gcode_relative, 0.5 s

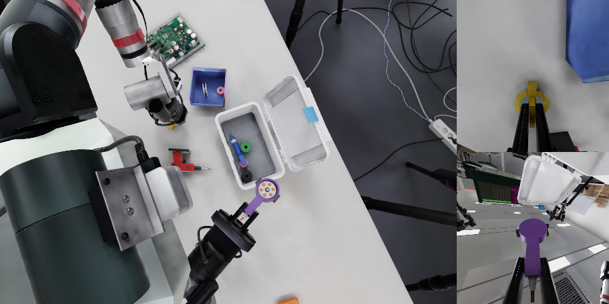R 210 -81 261, 88 44 20, -41 90 -16, 20. L 109 289 31, 0 1 -100, 80 -60 0, 8. Camera 182 -23 918, 6 14 -99, 91 -40 0

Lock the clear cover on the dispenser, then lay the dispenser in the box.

T1 G91 G1 X0.0 Y0.0 Z0.0 A0.0 B0.0 C0.0 S0.0
T2 G91 G1 X0.1 Y-1.2 Z19.4 A0.0 B0.0 C0.0 S0.0
